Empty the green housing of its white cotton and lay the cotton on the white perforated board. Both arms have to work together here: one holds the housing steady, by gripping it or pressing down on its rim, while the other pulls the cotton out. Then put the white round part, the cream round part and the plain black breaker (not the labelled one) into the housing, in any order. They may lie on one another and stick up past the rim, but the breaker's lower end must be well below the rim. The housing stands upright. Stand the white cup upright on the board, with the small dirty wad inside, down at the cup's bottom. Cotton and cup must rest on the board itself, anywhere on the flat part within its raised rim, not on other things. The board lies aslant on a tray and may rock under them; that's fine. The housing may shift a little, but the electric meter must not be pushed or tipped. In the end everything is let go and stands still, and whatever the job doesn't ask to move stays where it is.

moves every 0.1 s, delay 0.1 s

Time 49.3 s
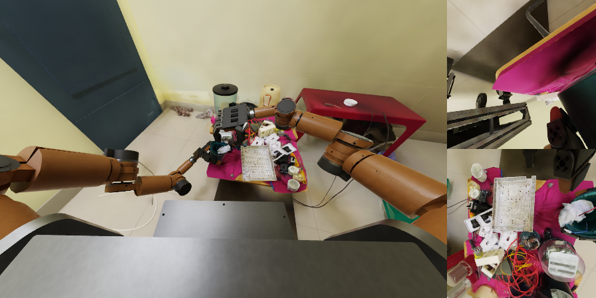C547 R508619376516599499573487433077e620584334 L497660377582532452536538585045e399614311 E500548

hold
Le508498498
Le508498498
Le506500496
Le506500496
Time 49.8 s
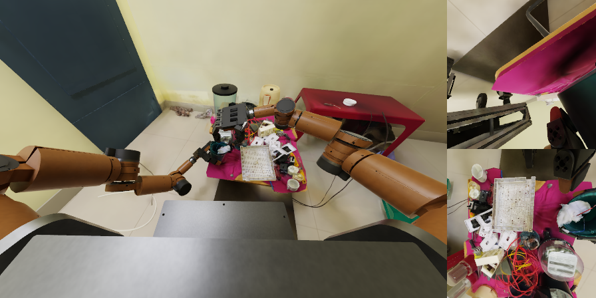C547 R508618376516599499573487433077e619583334 L496660377582532452536538585045e399614311 E500548

Le506500496
Le506500496
Le505501496
Le505501496
Le505501496
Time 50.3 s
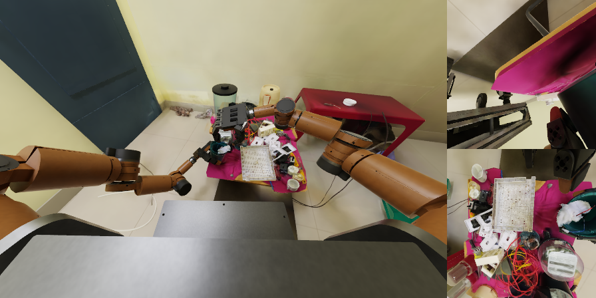C547 R508618376516599499573487433077e619583334 L496660377582531452535538585045e400613311 E500548

Le505501496
Le505501496
Le505501495
Le504502495
Le504502495
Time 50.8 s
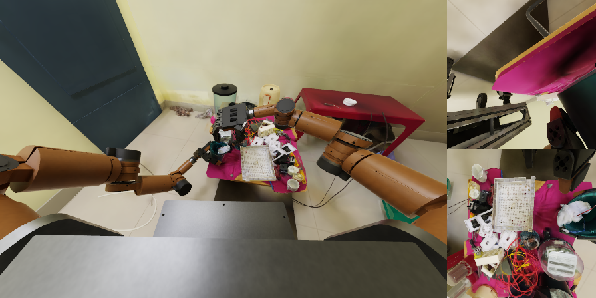C547 R508618376516599499573487433077e619583334 L496660377582532452536538585045e400613312 E500548

Le505501496
Le505501496
Le505501495
Le505501495
Le505501495
R504501498500498503500 L500496499
R508501495500496507500 L500491498
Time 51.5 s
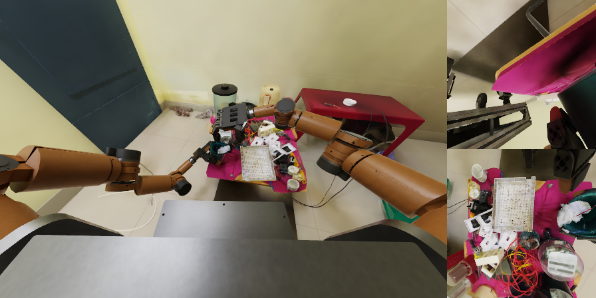C547 R508618376515599499574488434077e620585334 L497659377582532452535538585045e398613312 E500548

R514501490500493512500 L498488496500502500500
R519502487500491516500 L502487493500504501500
R516502490499493513500 L507490490500508503500
R511502493499496508500 L510494488500511504500
R505501496500498504500 L511496488501511505500
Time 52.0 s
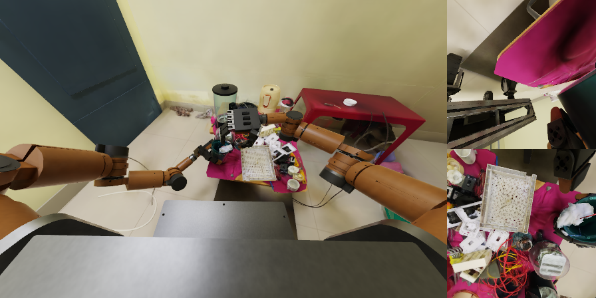C547 R515619371494600502583506444077e628597328 L499653373576534444542539582045e385613318 E500548

R501501499 L511497487501512505500
L509497490500509504500
L506499494501505503500
L502499497
hold
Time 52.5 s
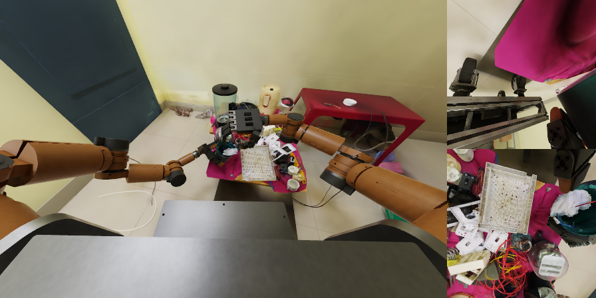C547 R516619370491600502583508445077e628599327 L504651367563540434552542575045e385608323 E500548

hold
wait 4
R501507501
R502513502
R502520503499500499507
R502526504499500499507
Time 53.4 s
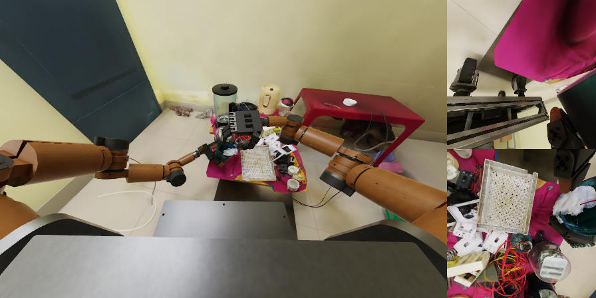C547 R517623371491600502583508445080e627600326 L504651367563540434552542574045e385608323 E500548

R499525502
R496523500
R496519499
R496515499
R497512500
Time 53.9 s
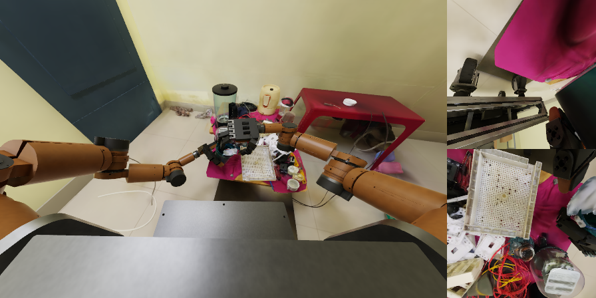C547 R516634372492600502583508445084e623603324 L504652367563540434552542575044e385608323 E500548

R498509500
R499504500500500500471
R500501500500500500471
hold
hold
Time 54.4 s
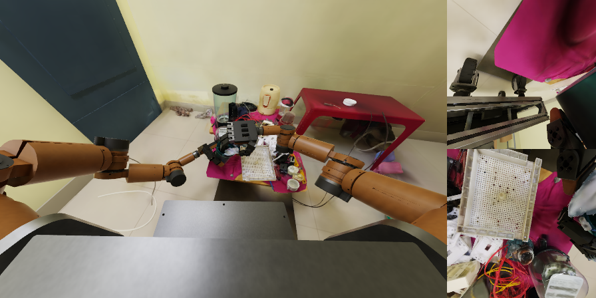C547 R515637372492600501584508446055e621603323 L504652367563540434552542575044e385608323 E500548

hold
hold
hold
R500501500500500500476
R500501500500500500476
hold
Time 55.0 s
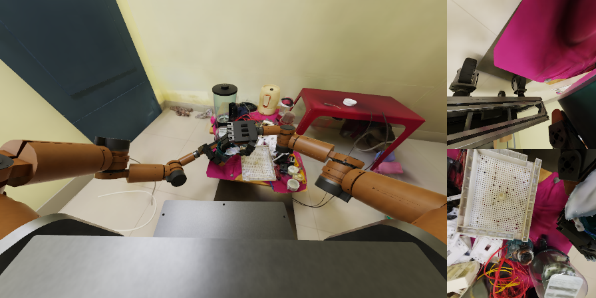C547 R515637372492600501584507446033e621603323 L504652368563540434552542575044e386608323 E500548

hold
hold
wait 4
R501497500500500500495
R502493500500500500495
R503491501500500500494 L498501500
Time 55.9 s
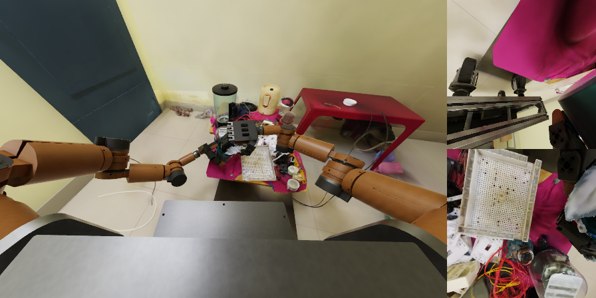C547 R515636372492600501584507446028e622603324 L504651367563540434552542574044e386608323 E500548

R503490501500500500495 L498501500
R501487501500500500494
R499485502
R496481503
R494478504
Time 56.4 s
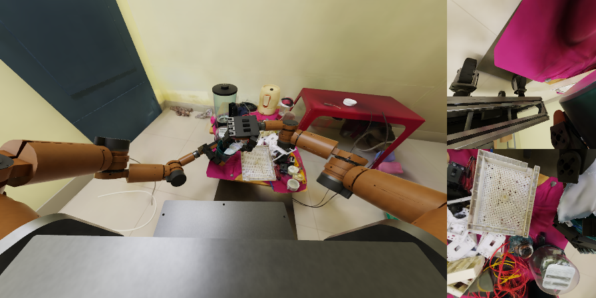C547 R515628373492600500584507446018e624600326 L504651367563540434552542575044e385608323 E500548

R500472503
R506468501
R508467501
R509467501
R507475501
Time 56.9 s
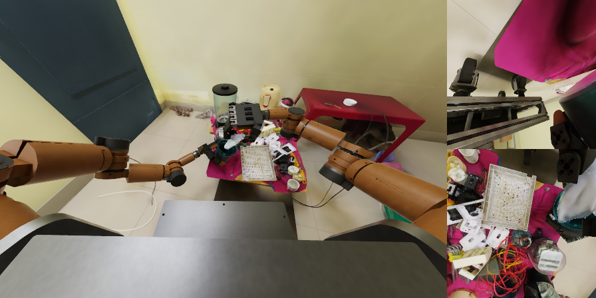C547 R517610373492600500584507446018e628593330 L504652367563540434552542575044e385608323 E500548

R505484501
R502493500
hold
hold
hold
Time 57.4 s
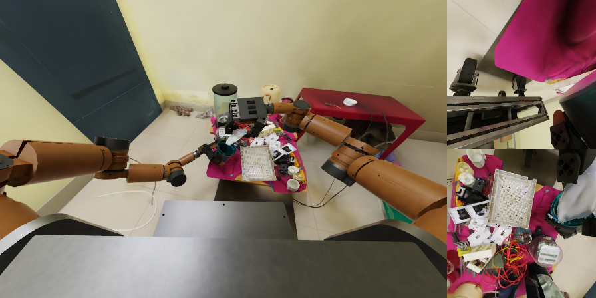C547 R519606373492600501584507446018e631590332 L504652367563540434552542575044e385608323 E500548

R505500499502500498500
R510499498504499496500
R521499496507498493500
R529498494509497490500
R533503497513497486500
R533508498517496484500
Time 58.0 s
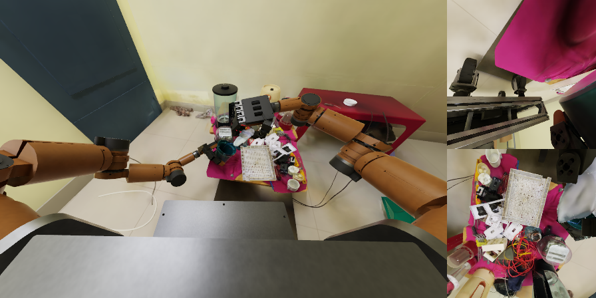C547 R531606370509598516587500450018e638585333 L504652367563540434552542575044e385608323 E500548

R529514501519494482500e510483504
R525520503519494480500e496496503
R522520503519494480500
R521520503520494481500
R521521503520494481500
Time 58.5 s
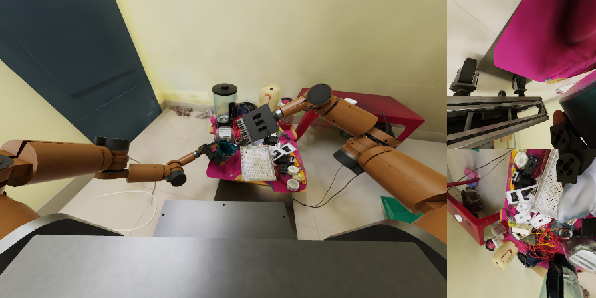C547 R544616371538579548589484457017e640580335 L504652367563540434552542575044e385608323 E500548

R521522503519494480500
R518523501519495483500
R516526500518495485500
R513528499515496490500e499521492
R507526497513498495500e501530487
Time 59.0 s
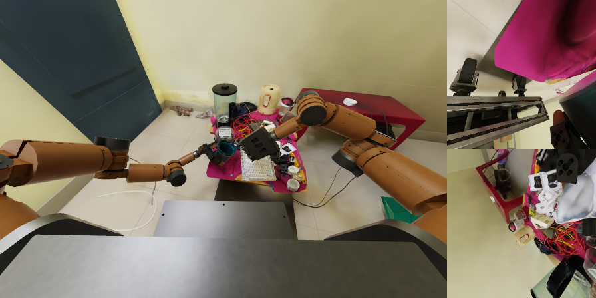C547 R556630373553538576585471456017e639583333 L504652367563540434552542575044e385608323 E500548

R504527495510498498500
R503527496510498499500
R504525496509499499500
R502521496508498499500e504524485
R503519496507499499500e503524484
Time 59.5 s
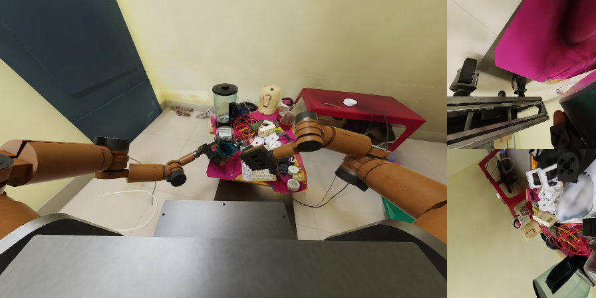C547 R557642371552522583585476453017e641593328 L504652367563540434552542575044e385608323 E500548

R501516495506500500500
R501512497506499500500
R501511498505499500500
R501507499
R500502499
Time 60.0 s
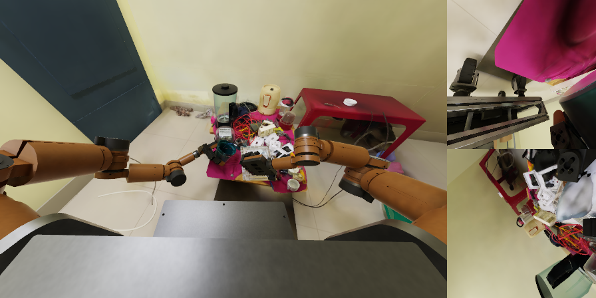C547 R558648370551512585585481451017e643601322 L504652367563540434552542575044e385608323 E500548

hold
hold
hold
R501503499503499499500
R501506499506499499500
R501508498505499500500
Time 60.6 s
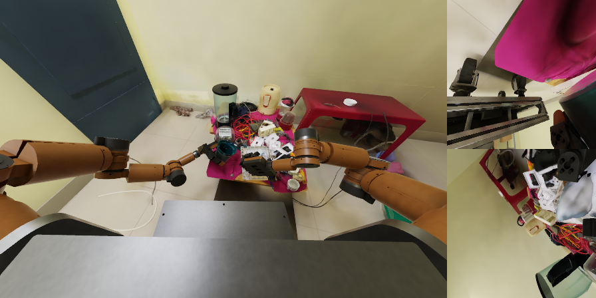C547 R558649370551509586586482451017e643602321 L504652367563540434552542575044e385608323 E500548

R500507497505499500500
R501504499503500500528
R500502499500500500528
R500501500500500500508
hold
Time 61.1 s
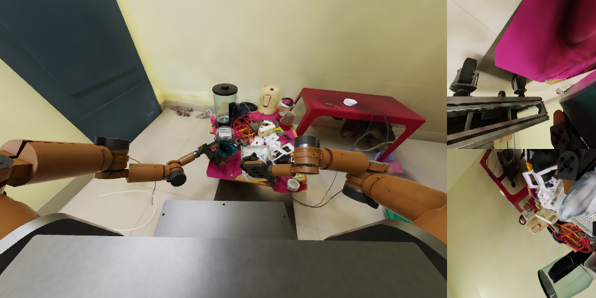C547 R558651369550504587586485451044e644605319 L504652367563540434552542575044e385608323 E500548

hold
hold
R500500500500500500524
R500500500500500500524
R500500500500500500507
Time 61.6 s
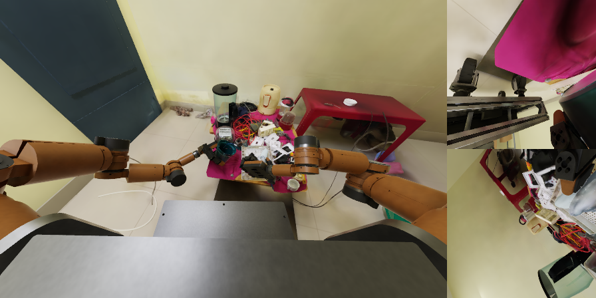C547 R558651369550504587586485451065e644605319 L504652367563540434552542575044e385608323 E500548

hold
hold
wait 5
R500494499
R499488498
R498479496499500500500
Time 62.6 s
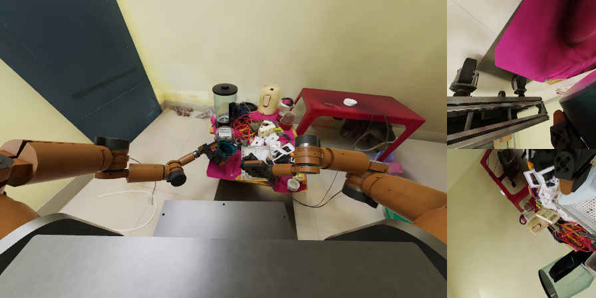C547 R558649369550504587586485451068e644604319 L504652367563540434552542575044e385608323 E500548

R498471494498499501500
R507473492491497507500
R516480489483495512500
R524485491480495514500
R529490491477495515500
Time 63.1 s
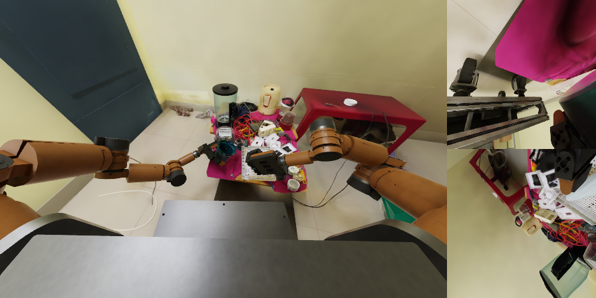C547 R563636363539531587592489462069e657597318 L504652367563540434552542575044e385608323 E500548

R532493491476495515500
R532494490475495515500
R534498489475495515500
R536500488476494515500
R541506488478492512500
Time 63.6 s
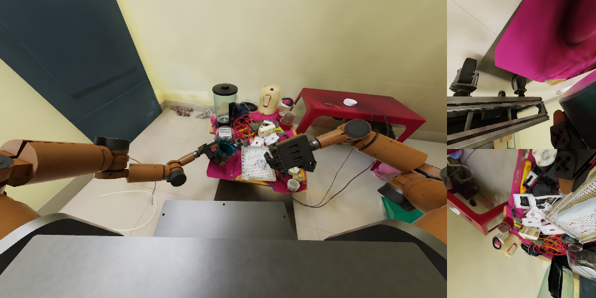C547 R578633357515572568597503476068e677596304 L504652367563540434552542574044e385608323 E500548

R545511490481492510500
R544516492486493507505
R543520494490493505505
R540519494491494504500
R537518495492494504500
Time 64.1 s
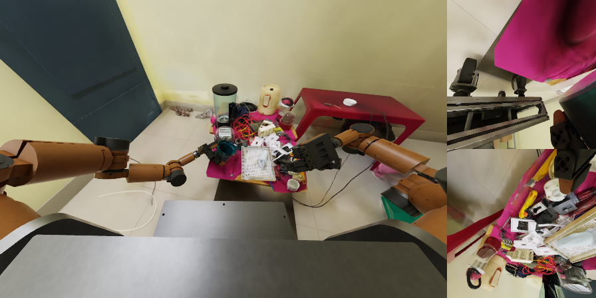C547 R604641350491589544599514491074e679597301 L504652367563540434552542574044e385608323 E500548

R525513497495496503500
R514508498497498501500
R507504499
hold
hold
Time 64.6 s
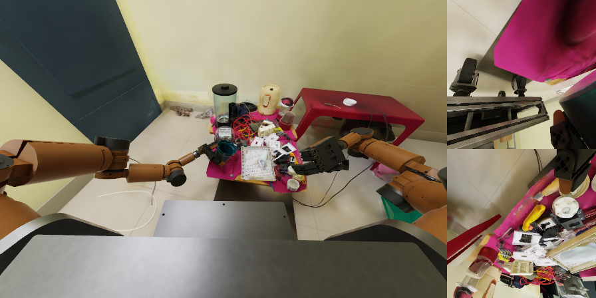C547 R612645349486591539598517495074e676597303 L504652367563540434552542574044e385608323 E500548

hold
R499504503502499500500
R497508506503497501500
R494514512507495502500
R492519518510493502500
R493520514508493502500
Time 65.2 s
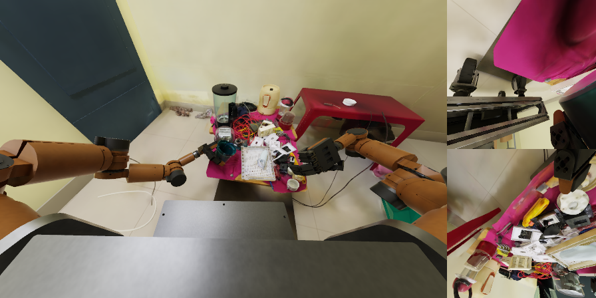C547 R610651354481586547598519505074e671600308 L504652367563540433552542574044e385608323 E500548

R493519511506495502500
R491519507503498503500e464535510
R490521503500499504500e468531508
R500500500500500500500 L499502501
R500500500500500500500
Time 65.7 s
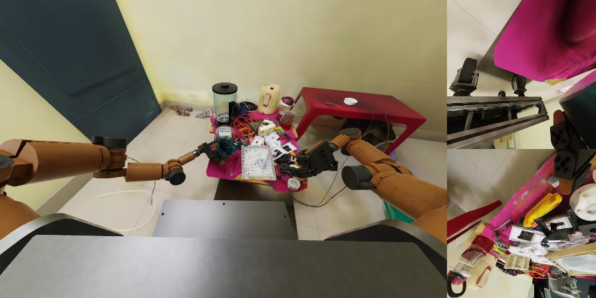C547 R610654357480583551598518509074e660607312 L503650368563540434552542575044e383608324 E500548

R504509498
R501503499
hold
hold
R497500500500501501500
R495500500500503502500
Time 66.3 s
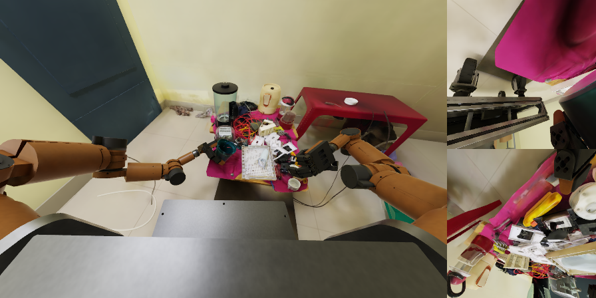C547 R611655357480584551598517510074e659608312 L504649367563540434552542575044e383607324 E500548

R494501500500504502505
R493502500500503503505
R495505499
R499508499
R500509500
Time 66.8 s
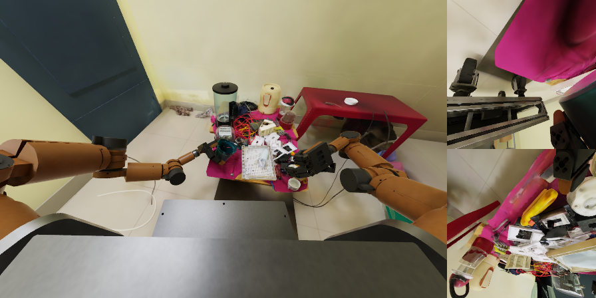C547 R608657357479583552598521505079e659611309 L504649367563540434552542575044e383607324 E500548

R500508500
R500505500499501499483
R500502500500501500482
R500501500500500500477
R500501500500500500478
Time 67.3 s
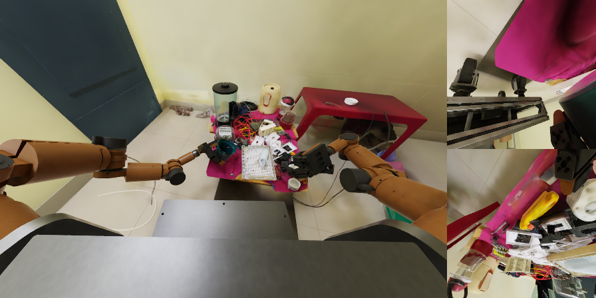C547 R608659357480583552598521504051e658611309 L504649367563540434552542574044e383607324 E500548

hold
hold
hold
hold
hold
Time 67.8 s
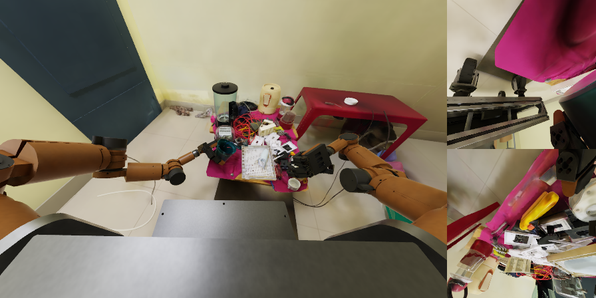C547 R608659357480583552598521504039e658611309 L504649367563540434552542575044e383607324 E500548

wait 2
R500496500
R500491500
R500487500
R500483500499501500500
R499479500498505500500
R499476501497507500500
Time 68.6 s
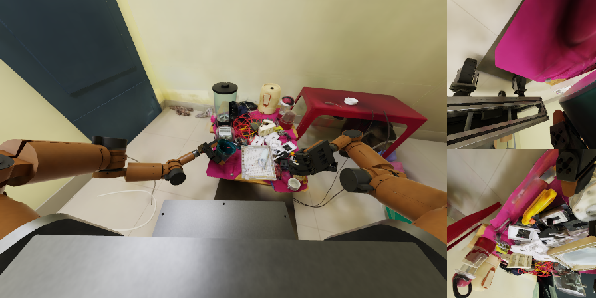C547 R608651357483584551598520500039e659612308 L504649367563540434552542575044e383607324 E500548

R500475500497507500500e509501491
R500475500498507501500e512500490
R501484499498505500500
R500490500499504500500
R500495500
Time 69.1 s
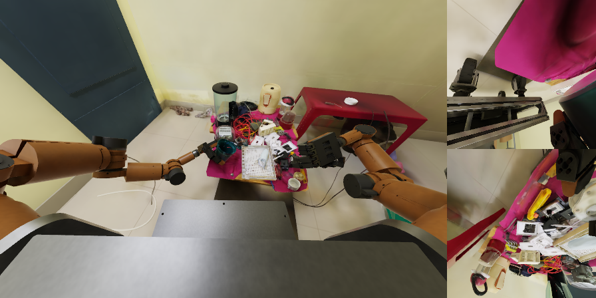C547 R608640357488586549597521488039e661613305 L504649367563540434552542575044e383607324 E500548

hold
hold
hold
R495499501499503500500 L499502501502500504500
R491497501497506501500 L498504503503500509500
R481492500494513502500 L495506508505499514500
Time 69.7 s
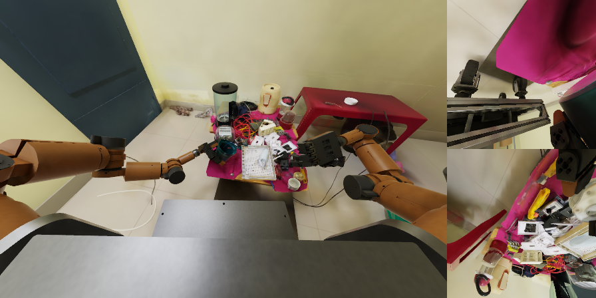C547 R607639357489587548596521483039e661615303 L504650368561545435550543576044e381607324 E500548

R485494500496510501500 L495504506505499511500
R483494500496511502500 L496501508503498508500
R486495501495510502500 L497504505505499511500
R479493499494513503500 L499500504506500513500e498454535
R483493501495512501500 L498501504504500511500e503456531
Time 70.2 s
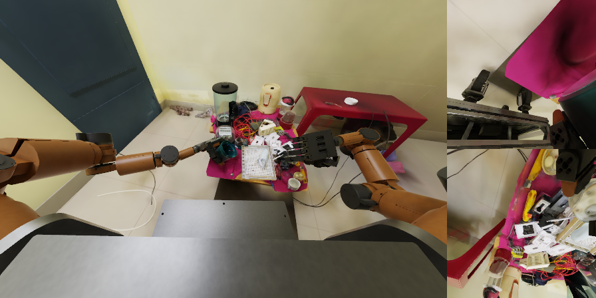C547 R598635358496592540589521460039e656621296 L502654370549565442538544581044e375603328 E500548

R478492500495514502500e496509481 L495503508507499515500
R464486502489524504500e490515472 L496506506507499516500
R460486500489525505500 L499500504505500510500
R458488501489525507500 L500500503503500504500
R455490502490525508500
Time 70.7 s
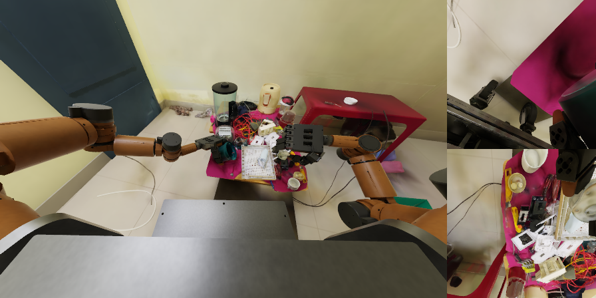C547 R581628360502598522563516424039e649628283 L500656373532581451527542587044e380583340 E500548

R452492503491525510500
R451494504491524512500e476508473 Le496507498
R451499504493522514500e475506472 Le495508497
R452503505495520514500
R450504505494520515500
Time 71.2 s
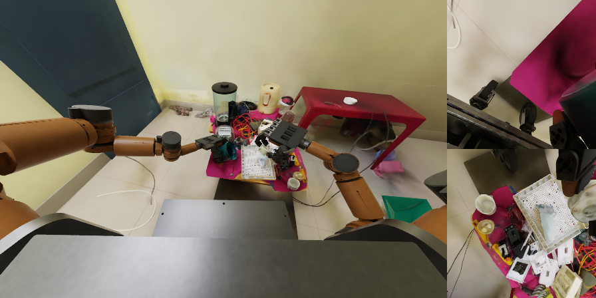C547 R555625364485599508517510402039e633633268 L500656373532581451527542587044e380584339 E500549

R450503506495520516500e460498473
R456504504497513517500e494488489
R476503503501506508500
R494501497499502499500
R499498500498504498500e503469493 Le504504482
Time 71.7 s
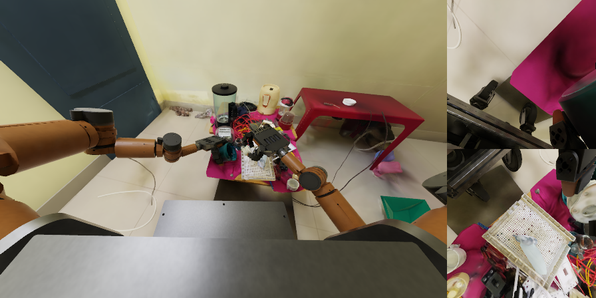C547 R536629367464593508491505401039e618632258 L500658374532581451527542587044e380586338 E500548

R485500502499504506500e501465498 L499502499e505504478
R485500503499504507500e500465499 L499504499e508503477
R495501499e501465498 L499506499e511505473
R499497499499502499500e501465498 L497509500e512509468
R498497499498506497500e500464500 L496512500e516513461
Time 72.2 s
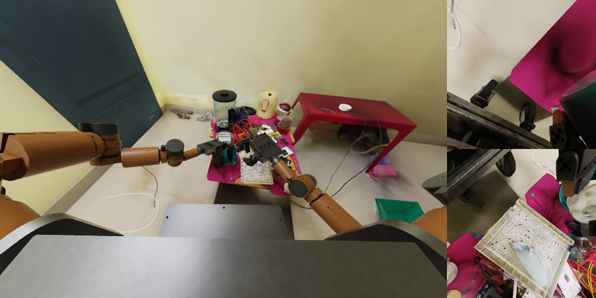C548 R529641370459591508489503401039e618632261 L498667375533581452526541587044e380597330 E500548

R492498500497507500500e499474507 L495514499e514511469
R487498501496508502500e497484511 L493516500e510507479
R492507500496506502500 L493519499499500503500
R495503497 L492521498499500504500
L493518499
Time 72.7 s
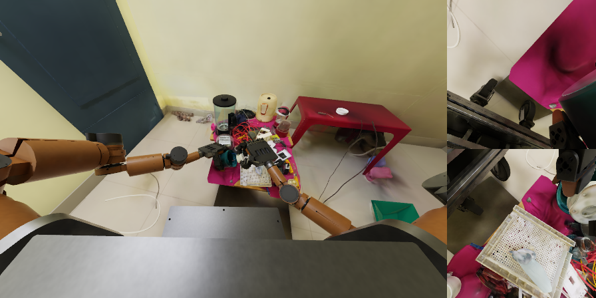C549 R527652366459591509478500402039e618636258 L500677371533581451527541587044e384608322 E500548

L493518499e502517484
L493518499e502518484
L492518500
L494511502
L495507503503501502500
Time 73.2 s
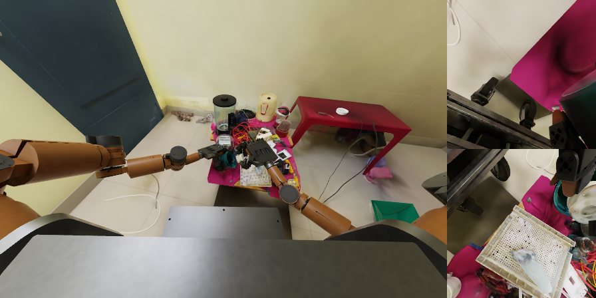C549 R527652366459591509478500402039e617636258 L499680370534579449526544586044e384610320 E500548

L497504503
L497504501e501499500
L498501501e500498501
hold
hold
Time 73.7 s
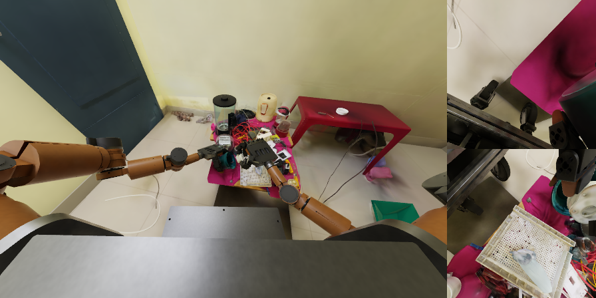C549 R527652366459591509478500402039e617636258 L498681371532581451526543587044e384612319 E500548

hold
hold
hold
hold
R497504501
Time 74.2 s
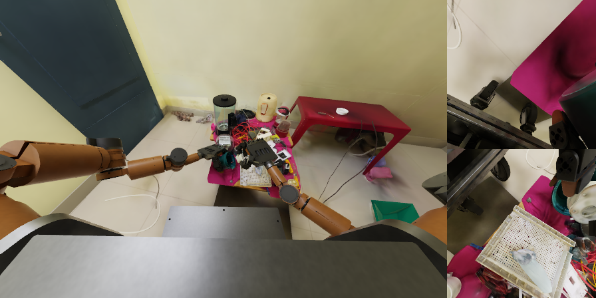C549 R527652366459591509478500402039e617636259 L498682371532581451526542587044e384612319 E500548

R494508501
R490513502
R487517503e503499522
R488516503e503498524
R487515502
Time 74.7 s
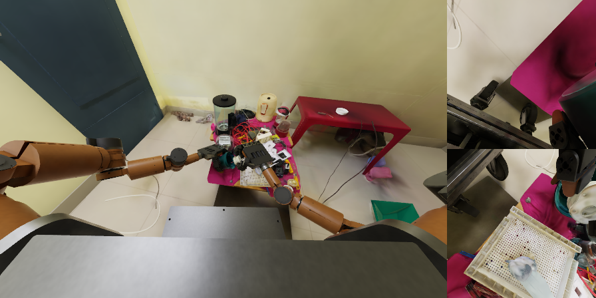C549 R522660367459591509478500402039e617635265 L498681371532581451526542587044e384612319 E500548

R488512502
R489508502
R493504501500500500510e500498513
R497501501500500500510e504498513
R499501500500499499524
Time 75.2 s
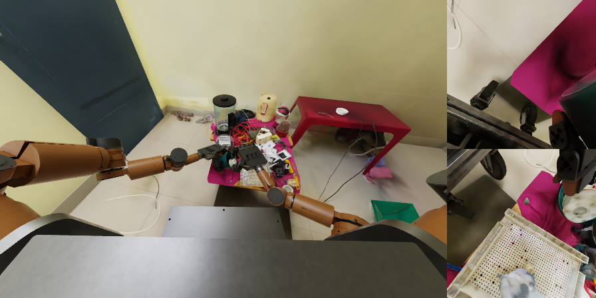C549 R517664367459591509478500402049e615634271 L498682371532581451526542587044e384612319 E500548

R500500500500500500521
R500499500500500500506
hold
hold
hold
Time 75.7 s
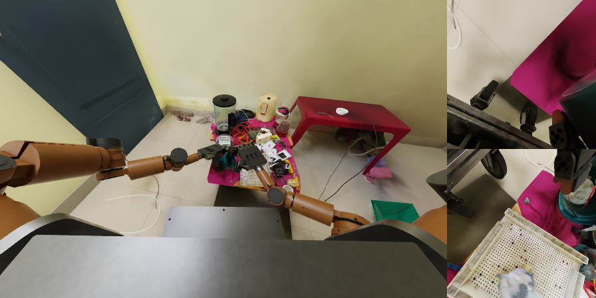C549 R517664367459591509479500402070e616634272 L498682371532581451526542587044e384612319 E500548

hold
hold
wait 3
R504495500
R507491499
R516482496
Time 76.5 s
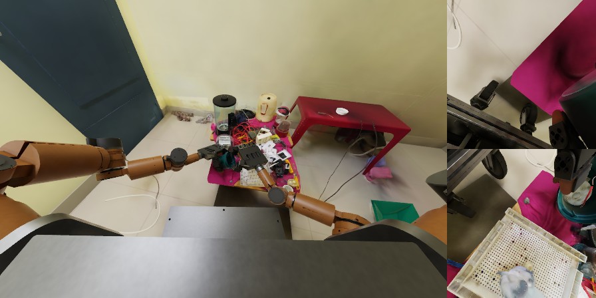C549 R519662367459591509479500402070e620634271 L498682371532581451526542587044e384612319 E500548

R523475495e526501493
R535481493501496496500e543499498
R544487489502491492500
R553493489502489489500
R557498488503488486500
